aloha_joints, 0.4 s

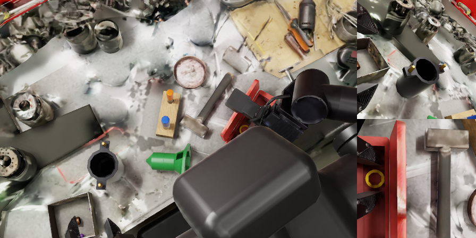R joints 8 -56 32 -125 -74 59 -39, 204 -213 18, 18 9 -98, 46 -89 0, 46. L joints 78 35 3 -146 -18 22 15, 189 270 149, 77 -1 -64, -46 -70 -55, 81. Camera 99 71 1203, 19 -11 -98, -49 -87 0
[1.355, 0.616, 0.055, -2.544, -0.307, 0.389, 0.255, 0.79, 0.147, -0.971, 0.565, -2.188, -1.289, 1.024, -0.682, 0.45]

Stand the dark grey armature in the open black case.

[1.399, 0.469, 0.157, -2.407, -0.105, 0.100, 0.360, 0.79, 0.147, -0.971, 0.565, -2.188, -1.289, 1.024, -0.682, 0.44]
